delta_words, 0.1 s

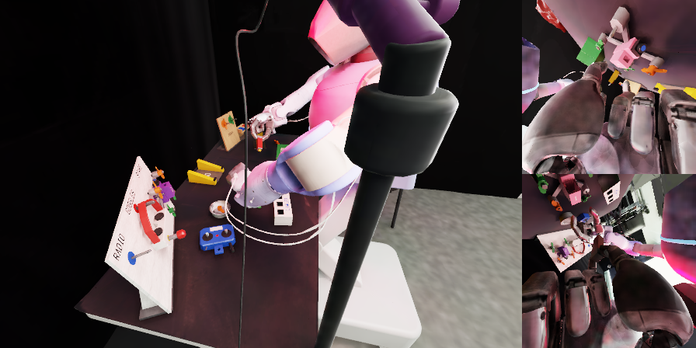R -6 411 895, -6 52 -85, 96 28 10, 17, tips -48 -76 197, -46 -102 197, -28 -75 101, -8 -76 93, 11 -84 84. L -35 522 759, 33 70 64, -86 -6 51, 48, tips -53 66 197, -51 125 197, -28 79 96, -7 80 91, 13 87 82. Camera 597, 0 55 83, 100 0 0

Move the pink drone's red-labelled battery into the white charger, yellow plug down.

R right 4 down 3 near 12 tipaway 3 ccw 4 tipleft 2 close 7t500500500 L left 5 up 4 near 13 tipnear 2 cw 2 tipleft 3 open 5t500499500i500501500
